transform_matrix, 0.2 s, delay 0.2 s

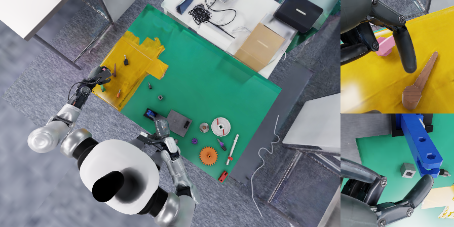R 270 63 157, -12 68 -72, 89 40 23, 99, tips 104 104 75, 61 169 147, 33 96 74, 11 104 76, -12 113 68. L 371 496 80, 49 -36 -79, -79 -56 -23, 42, tips 51 -123 97, 3 -141 151, -10 -96 73, -31 -98 75, -50 -97 68. Camera 291 -68 1117, 11 7 -99, 59 -80 1
right matrix: -0.443 0.889 -0.117 0.270 0.618 0.397 0.679 0.063 0.650 0.228 -0.725 0.157; gripper: 0.099; thumb: 0.104 0.104 0.075; index: 0.061 0.169 0.147; middle: 0.033 0.096 0.074; ring: 0.011 0.104 0.076; little: -0.012 0.113 0.068
left matrix: 0.359 -0.794 0.490 0.371 -0.744 -0.560 -0.364 0.496 0.563 -0.234 -0.793 0.080; gripper: 0.042; thumb: 0.051 -0.123 0.097; index: 0.003 -0.141 0.151; middle: -0.010 -0.096 0.073; ring: -0.031 -0.098 0.075; little: -0.050 -0.097 0.068

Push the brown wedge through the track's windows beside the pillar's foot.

right matrix: -0.602 0.745 0.287 0.328 0.710 0.334 0.620 0.068 0.366 0.577 -0.730 0.200; gripper: 0.097
left matrix: 0.360 -0.793 0.491 0.371 -0.744 -0.562 -0.362 0.496 0.563 -0.235 -0.793 0.080; gripper: 0.047; thumb: 0.051 -0.123 0.096; index: 0.003 -0.140 0.150
